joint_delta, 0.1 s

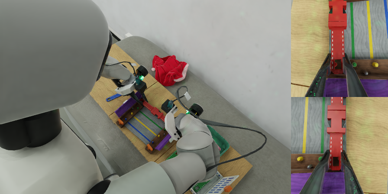R joints -77 -20 127 39 60 31 -14, 320 -48 82, 7 66 -75, 100 0 10, 17. L joints -74 23 -124 38 -54 -29 -17, 318 67 82, 11 -67 -74, -99 -2 -12, 18. Camera 22 -224 755, 40 38 -84, 69 -73 0

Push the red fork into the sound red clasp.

R510510501524493503487483 L506492500519505497491482
